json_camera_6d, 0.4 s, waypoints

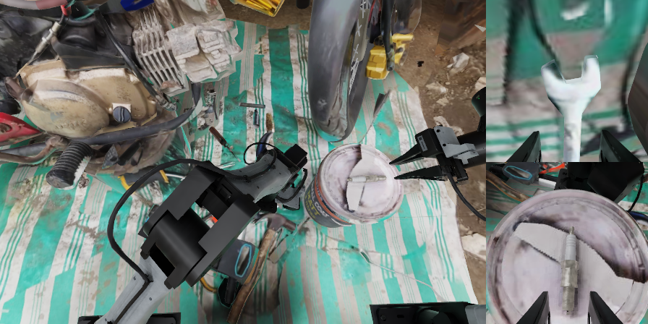R 311 15 475, -71 33 62, -12 -93 35, 27. L 51 114 713, -10 41 91, -11 90 -42, 41. Camera 715, 1 -39 -92
{"right": {"position": [0.311, 0.015, 0.475], "rotation": [-0.694, -0.171, -0.700, -0.124, -0.929, 0.350], "gripper": 0.027}, "left": {"position": [0.051, 0.114, 0.713], "rotation": [0.988, 0.144, 0.047, -0.112, 0.903, -0.415], "gripper": 0.041}}

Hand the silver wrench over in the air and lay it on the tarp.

{"right": {"position": [0.311, 0.015, 0.475], "rotation": [-0.694, -0.171, -0.700, -0.124, -0.929, 0.350], "gripper": 0.027}, "left": {"position": [0.037, 0.129, 0.736], "rotation": [0.983, 0.157, 0.093, -0.101, 0.892, -0.442], "gripper": 0.000}}
